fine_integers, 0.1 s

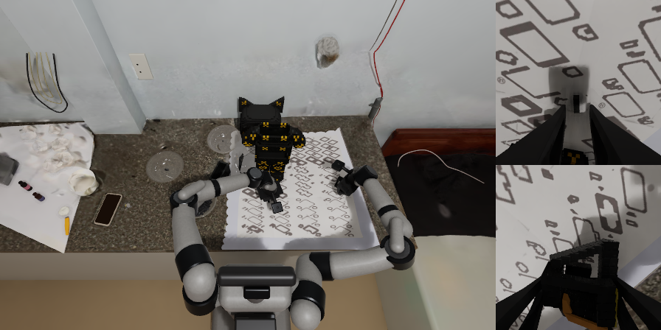R 446 -417 68, 15 16 -98, 71 -70 0, 69. L 411 -80 28, -1 0 -100, -28 96 0, 27. Camera -121 22 1140, 54 -1 -84, -1 -100 0
44624,-41742,6816,-28042,-11741,-3013,6896,41073,-7978,2821,4398,-31046,41,2683

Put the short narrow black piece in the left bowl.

44624,-41724,6818,-28044,-11748,-3019,2852,40961,-7962,2239,4406,-31022,14,2768
